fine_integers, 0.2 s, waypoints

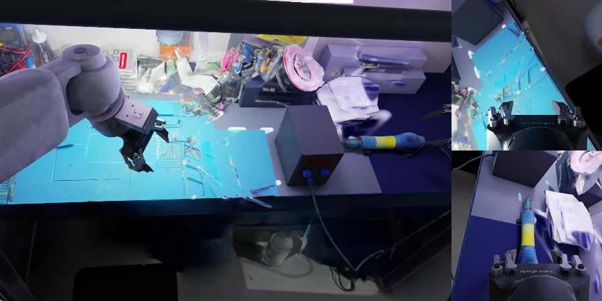R 594 -483 115, 38 49 -79, 90 1 44, 61. L 519 185 129, 18 -40 -90, -81 46 -37, 70. Camera -4 212 864, 58 -19 -80, -12 -98 14
59446,-48274,11541,-19368,-22019,-10117,6130,51904,18494,12861,14517,-26567,7057,7000

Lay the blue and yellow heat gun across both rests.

done
